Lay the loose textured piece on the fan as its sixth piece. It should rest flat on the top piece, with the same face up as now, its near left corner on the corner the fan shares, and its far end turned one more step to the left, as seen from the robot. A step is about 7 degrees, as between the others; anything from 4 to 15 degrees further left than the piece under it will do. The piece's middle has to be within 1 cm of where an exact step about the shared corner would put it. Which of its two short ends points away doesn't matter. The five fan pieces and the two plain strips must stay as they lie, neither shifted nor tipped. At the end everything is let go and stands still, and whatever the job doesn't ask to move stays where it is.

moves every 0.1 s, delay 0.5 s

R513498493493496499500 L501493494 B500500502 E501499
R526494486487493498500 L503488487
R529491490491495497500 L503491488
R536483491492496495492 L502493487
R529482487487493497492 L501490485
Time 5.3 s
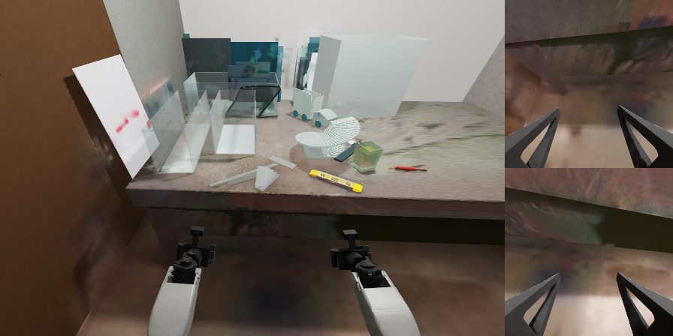C539 R592694362510563577599485500089e585659211 L448692363495563577599511498089e455660211 E500538

R519484491490494498500 L501490488
R529475492489494496500e638422523 L501488487
R533468490486492495500e664396537 L502482485e499498487
R526471488486492496500e655396539 L501488489
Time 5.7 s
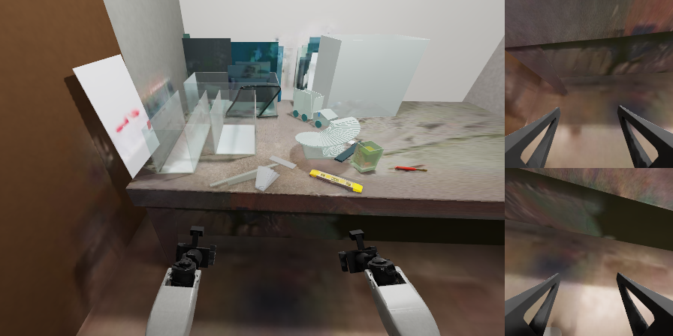C539 R601693356505575566598485510086e597656211 L449687359496563577599510497089e455659208 E500538

R536462481480490495492e664368550 L501494488
R549455474474488493492e669337563 L500493484
R552458472474490492495e656336561 L500493488
R555464469475492492500e640343555 L499500494
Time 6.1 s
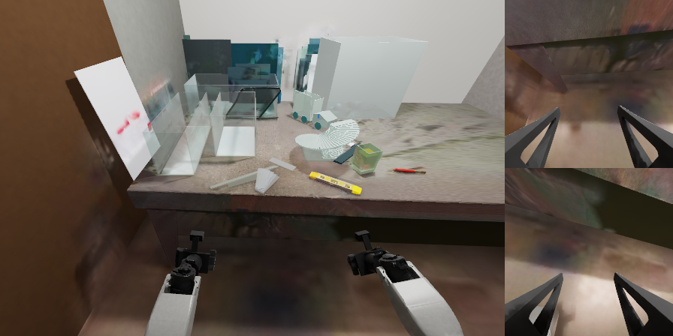C539 R603694354500581559597486519081e614651214 L450684354496563577599510497089e455659204 E500538

R560471466476495492500e625351548 L499504498
R564477465478498491500e610361540 L499504499
R567481465480501492500e596372533 L499504499
R567484467483503492500e582384526 L499504499
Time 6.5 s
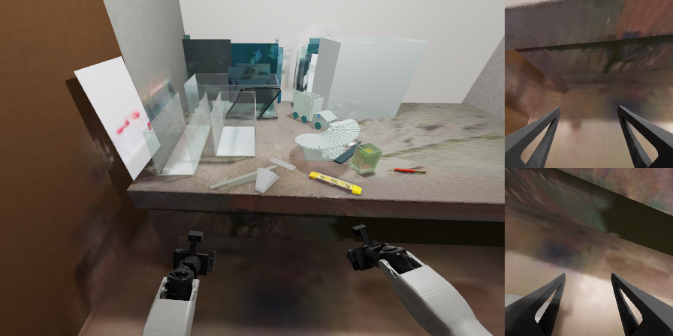C539 R599688356494582556595488528073e631641221 L451679350496563578599510497089e455659200 E500538

R565486470485504492500e568397520 L499504500
R567475470482501492500e560398520 L501497493
R567462472478498492500e557379531 L502490487
R558463479482498493500e545396526 L502492490
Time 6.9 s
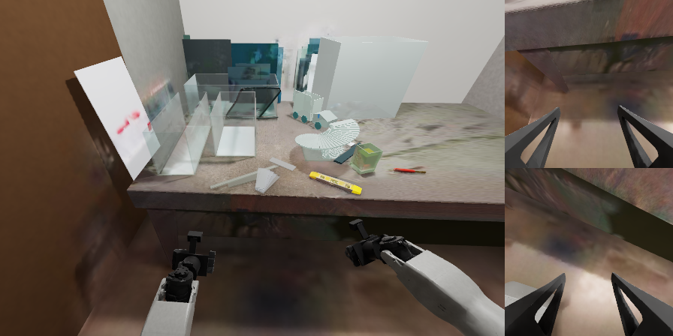C539 R598684356491586550593489535073e645628229 L451679349496563578599510497089e455659199 E500538

R552466480484499494500e538404523 L501497495
R554456477479496494492e537379534 L501494492
R557447474474493493492e532353545 L502488487
R558449475476495494500e529361540 L501491490
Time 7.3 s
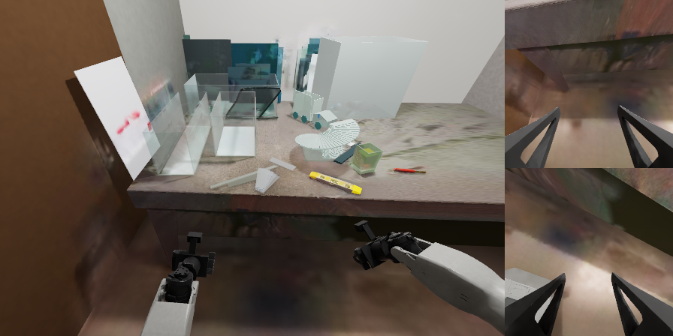C539 R605683350493592540591489540073e658610236 L451678347495564577599511497089e455659198 E500538

R561451476477497494500e527369534 L501495495
R563456476479498494500e525379529 L500496500
R564461475480499494500e524388523 L500497501
R565463475481501494500e523395518 L500497502
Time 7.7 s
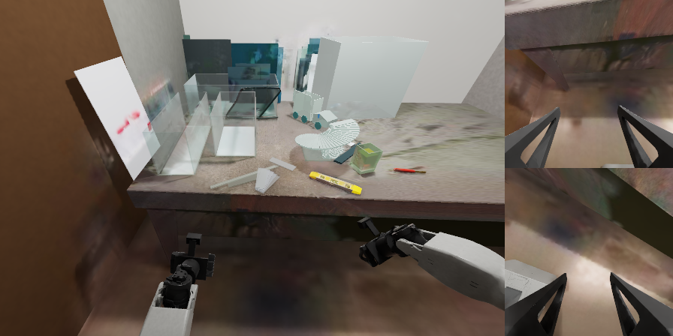C539 R605679350494594534589490545064e663599241 L452675344495563577599511497089e455658195 E500538

R566464477483502494500e521402514 L500497501
R565465479484503495500e520409510 L500497501
R563467480486504495500e518416507 L500497500
R561467480486503495500e518423502 L500496499
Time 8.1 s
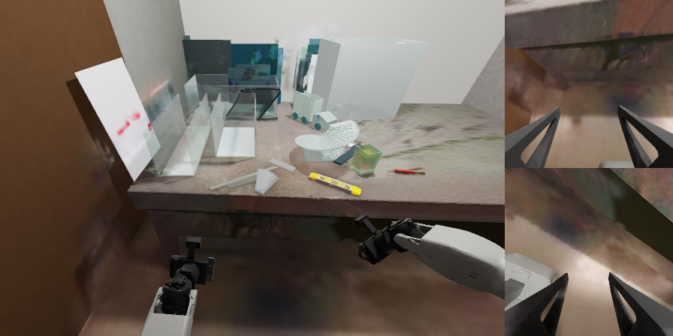C539 R604677350493595530586491549064e664592246 L452676342495564577599511497089e455658193 E500538

R562456479487499498500e518419495 L501491493
R553470484489504496500e512433501 L500498500
R553462484489500498500e512429497 L501493495
R547468487489501498500e508435502 L501494495
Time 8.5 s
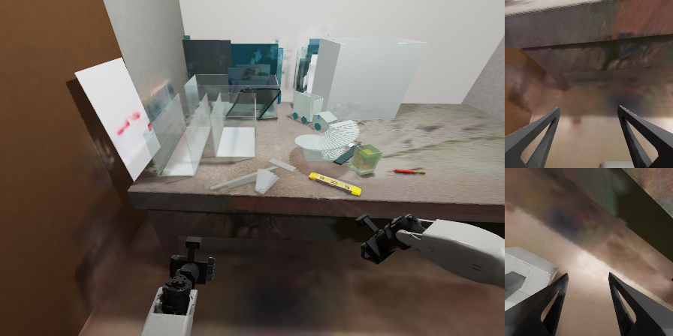C539 R606676349494597525585492552064e666585250 L452676342495564577599511497089e455658192 E500538

R540473489488501496500e503441506 L501493496
R539468490490496499500e504444503 L502489491
R530474495492496499500e500454507 L502490492
R520479501494499498500e496464511 L501493494
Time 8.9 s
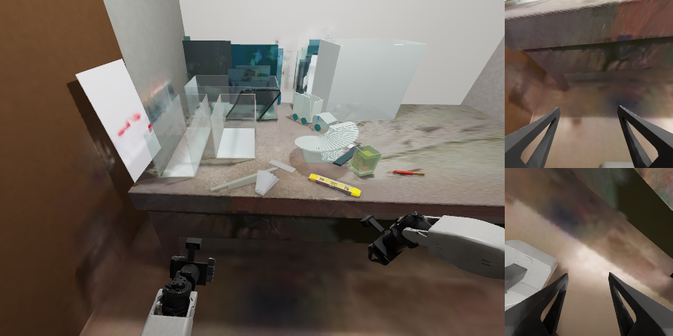C539 R611674346495598519585494553064e667577251 L452679342495564577599510497089e456657191 E500538

R508484507497501497500 L501496498e497467498
R494488504497500497500 L501495499
R491490499496498498500 L502494498
R500477497496498499495 L501487492
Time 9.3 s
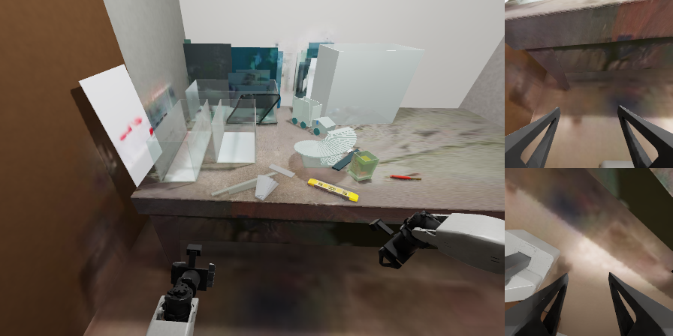C539 R621677341495600507583500556064e668573253 L452685339495563577599510498089e456658189 E500538

R508464496499497501495 L504483486
R506470498498499498500 L503491488
R507481501498501497500e495472507 L501499493e501464495
R506476499497501497500e496467506 L502496490e502459494
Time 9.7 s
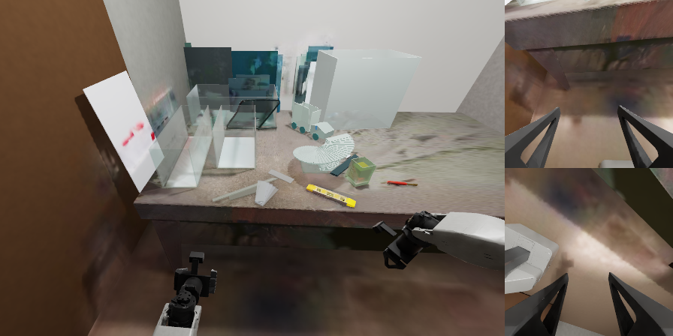C539 R624684343499600503583499555064e666573256 L452695339495564577599511498089e456658187 E500538

R501464495e499461500 L504487486e502456489
R502468497e501468498 L504490487e502465490
R507465498e502467496 L504490486e502465489
R508460498501500499500 L503487484
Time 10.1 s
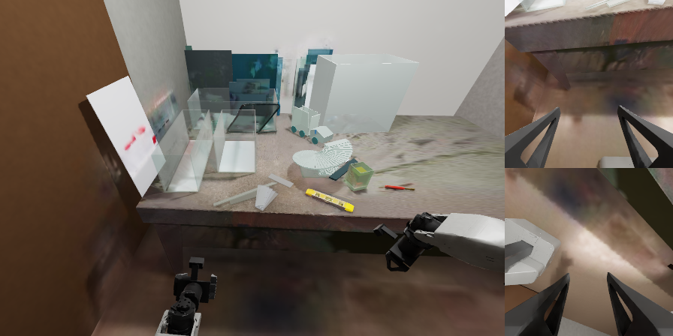C539 R628683342499600502583499556059e667572255 L452698336495563577599510498089e457656184 E500538

R504469499499500498500 L503492488
R503480500 L503497492
R504476500 L503495491
R499470497e503475494 L503489488e501475491
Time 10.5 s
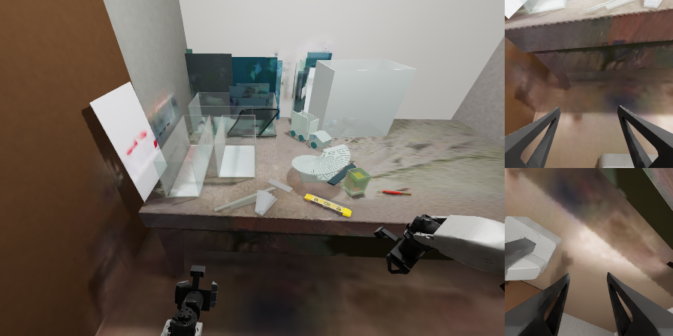C539 R628685340499600500582501557059e666573255 L453703332495563577599510498089e457656181 E500538

R501468498e504473493 L503488488e501475490
R502477500e504483494 L503495490e501485492
R503482499 L503499491
R504483500 L502499492
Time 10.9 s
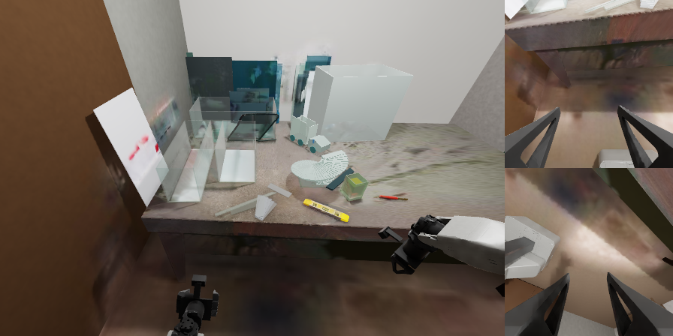C539 R631686340500600500583500556059e667574254 L454711328495564577599510498089e458656178 E500538

R501481500 L503497493
R502484500 L502500492
R501485500 L502499493
R501487501 L502500494
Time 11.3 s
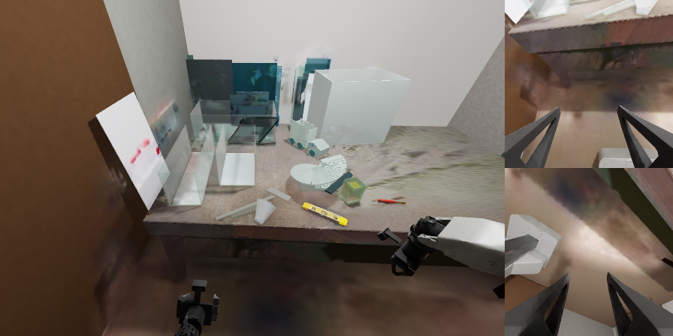C539 R630685338499600499582501557059e667573254 L455712325495563577599511498089e458654177 E500538

R502488500 L502501494
R500486500e501489497 L502499495e500490497
R500488501 L502501495
R500492501 L502503496
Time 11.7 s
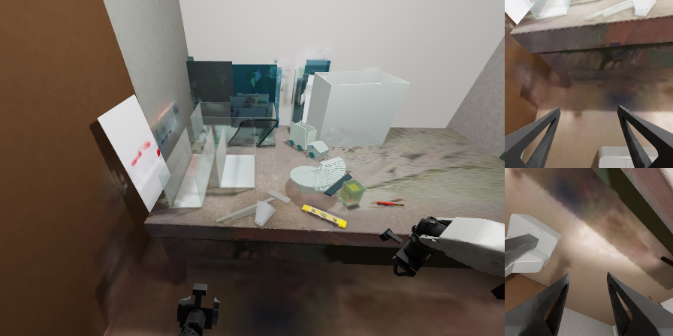C539 R631685338499600499582501557059e667573253 L455715323495564577599511498089e459654176 E500538

R501495501 L502503497
R500495501 L502504498
R500496501 L501504498
R500496501 L501504498
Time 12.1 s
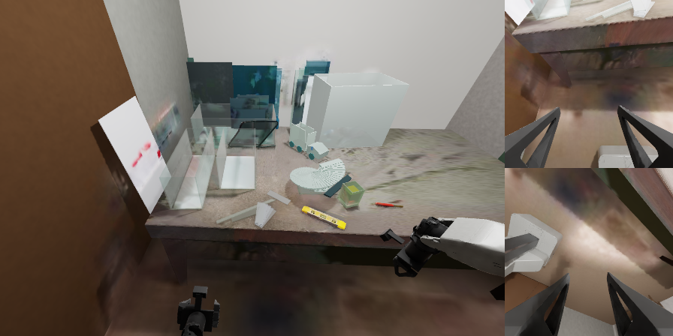C539 R631685337499600499582501558059e668573253 L455716322495564577599511498089e459654175 E500538

R500496501 L501504497
R500497501 L501503498
R500497500 L500502498
R500498500
R500498500
R500498500
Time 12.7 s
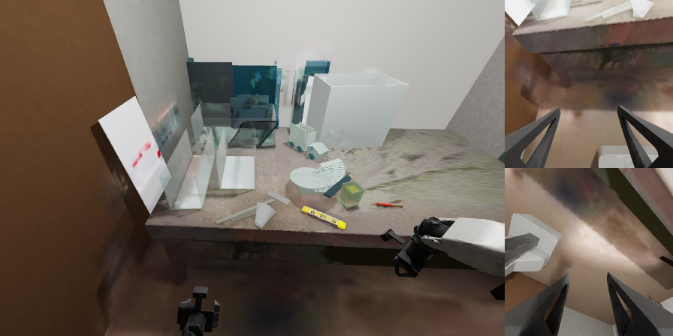C539 R632684337499600499582501558059e668573252 L455716322495563577599511498089e459654175 E500538

R500498500
R499498500
R499498500
R500498500
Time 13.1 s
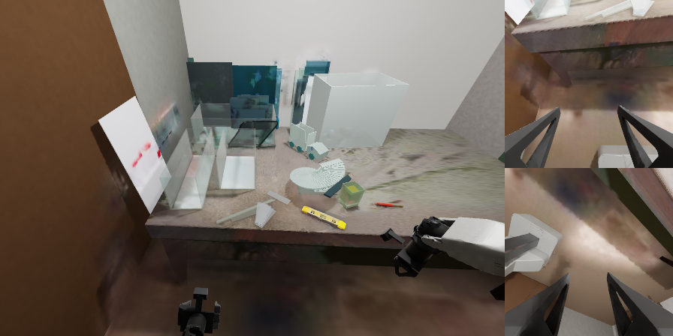C539 R632684337499600500582501558059e668573253 L456717322495563577599511498089e459654175 E500538

R500498500
R499498500
R500498500500500500500 B505501503
B510502505
B514502507
L500498501 B518503507
L500498501 B519504508
L500498501 B519505508
L500497501 B519505507
L500497501 B519505508
L500498500 B519505507
L500498500 B519505508
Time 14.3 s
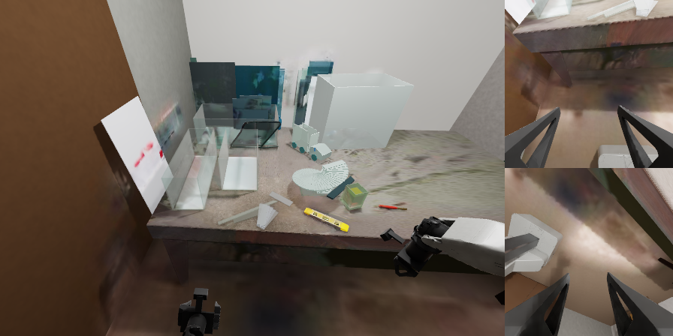C539 R632684337499600500582501558059e668573252 L456717321495564577599511498089e459654174 E500538

L500498500 B519505508
L500498500 B519505507
L500498500 B519505507
L500498500 B519505507
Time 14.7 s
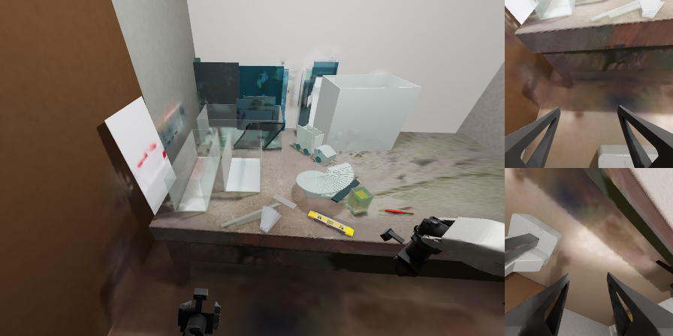C539 R632684337499600500582501558059e668573252 L456717321495564577599511498089e459654174 E500538

L500498500 B519505508
L500498500 B519505508
L500498500 B519505508
L500498500 B519505508
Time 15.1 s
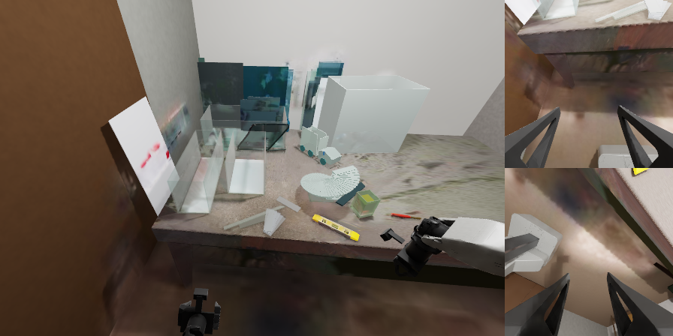C539 R632684337499600500582501558059e668573252 L456717321495564577599511498089e459654174 E500538

B519505507
L500498500 B519505507
B520505507
L500498500 B520505508
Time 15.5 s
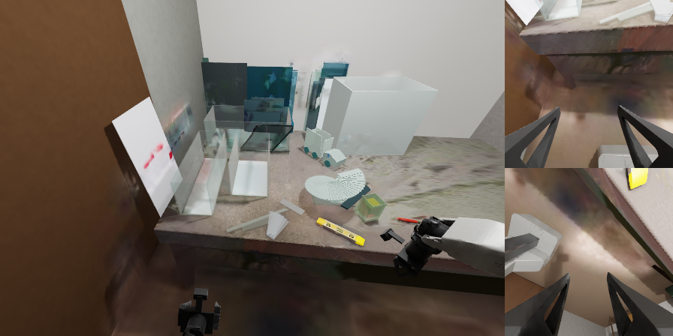C539 R632684337499600500582501558059e668573252 L456717321495564577599511498089e459654174 E500538

L500498500 B520505508
L500498501 B519505508
B519505508
B519505507
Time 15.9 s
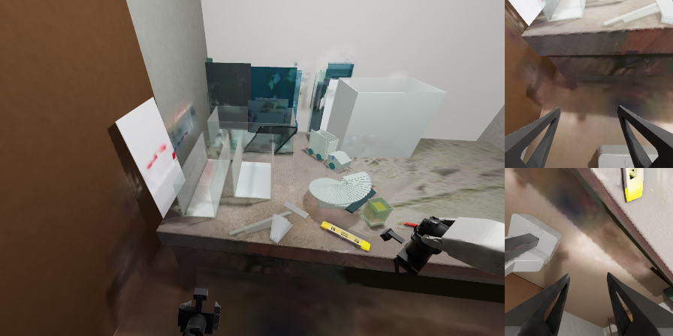C539 R632684337499600500582501558059e668573252 L456717321495564577599511498089e459654174 E500538

B519504507
B519504508
L500498500 B519504508
B519505508
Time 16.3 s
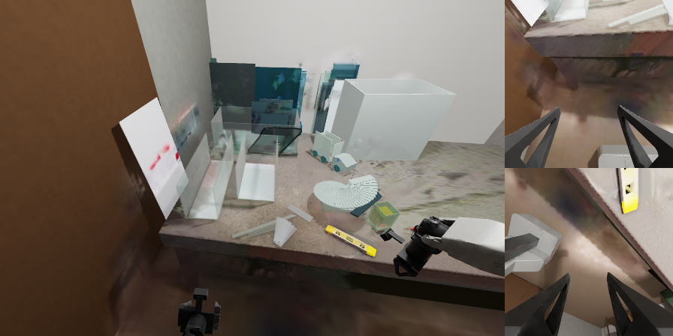C539 R632684337499600500582501558059e668573252 L456717321495564577599511498089e459654174 E500538

L500498500 B519505507
B520505507
B520505507
L500498500 B520505508
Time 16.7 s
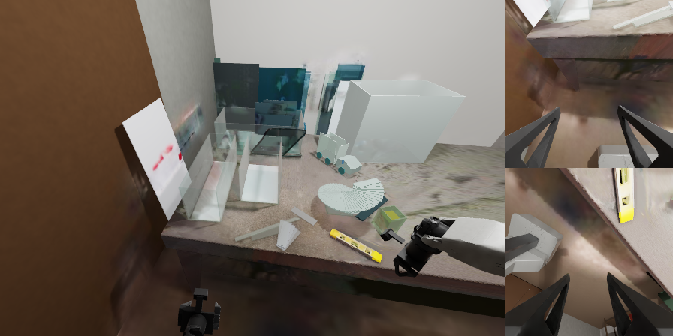C539 R632684337499600500582501558059e668573252 L456717321495564577599511498089e459654174 E500538

B519505508
B519505508
L500498500 B519505508
B519505507
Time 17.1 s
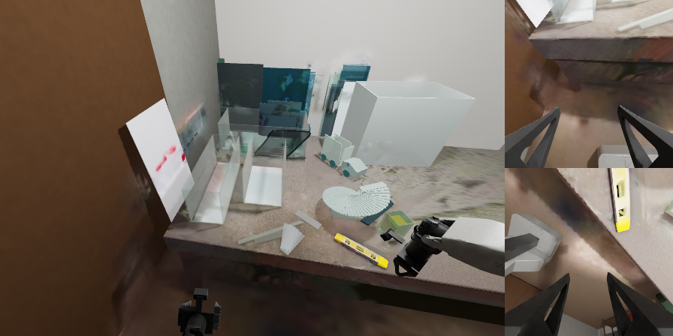C539 R632684337499600500582501558059e668573252 L456717321495564577599511498089e459654174 E500538

L500498500 B519505507
L500498500 B519505507
B519505508
B520504508
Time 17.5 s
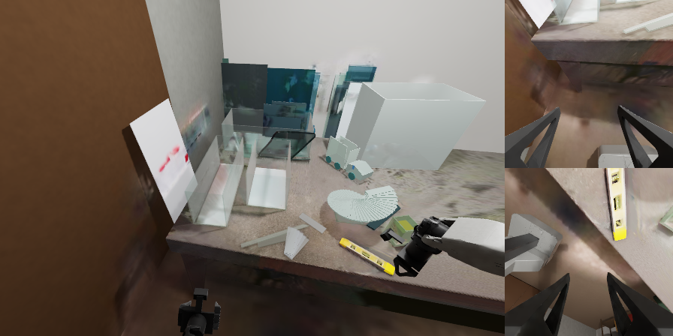C539 R632684337499600500582501558059e668573252 L456717321495564577599511498089e459654174 E500538

L500498500 B520504508
B520504508
L500498500 B519505507
B519505507
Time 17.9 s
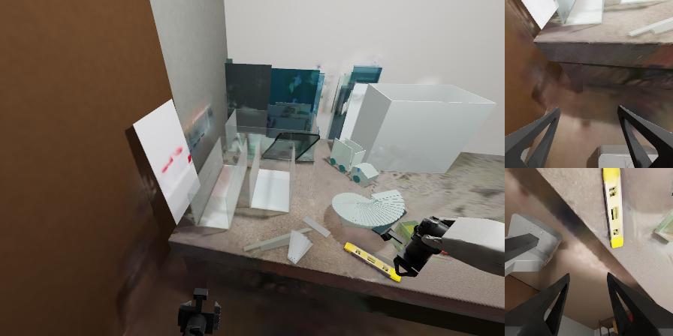C539 R632684337499600500582501558059e668573252 L456717321495564577599511498089e459654174 E500538

B519505507
B519505508
L500498500 B520505508
L500498500 B520505508
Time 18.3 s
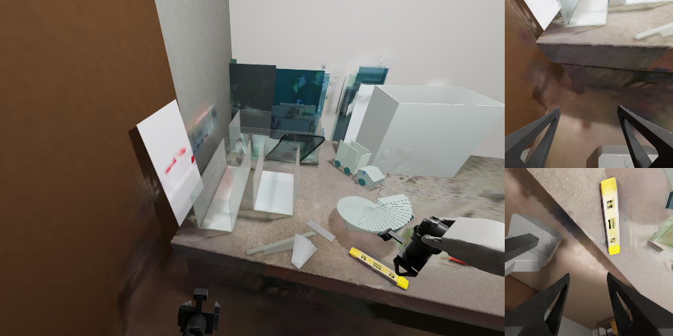C539 R632684337499600500582501558059e668573252 L456717321495564577599511498089e459654174 E500538

B520505507
B519505507
B519505507
B519504508
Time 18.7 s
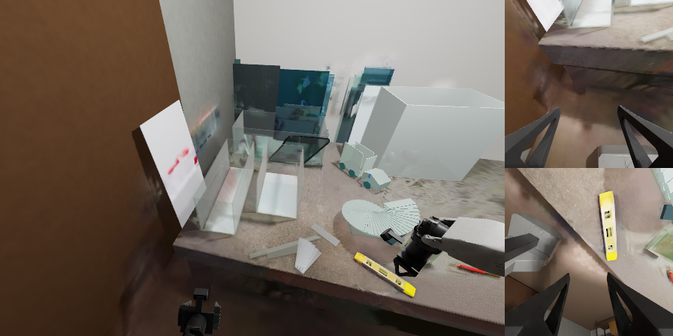C539 R632684337499600500582501558059e668573252 L456717321495564577599511498089e459654174 E500538

B519504508
B519504508
L500498500 B519505508
B520505507
